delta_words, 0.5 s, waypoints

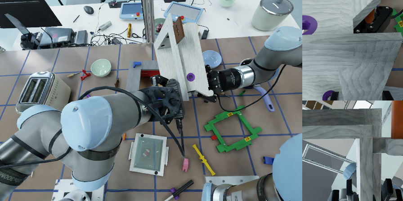R 101 416 229, -96 -11 -27, 19 46 -87, 11. L 50 414 203, 53 70 49, 20 45 -87, 47. Camera 795, -5 91 41, 100 6 0

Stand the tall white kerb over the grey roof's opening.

R left 2 up 2 near 1 tipaway 2 ccw 1 close 11 L left 67 up 24 tipnear 3 ccw 6 tipleft 3 close 1
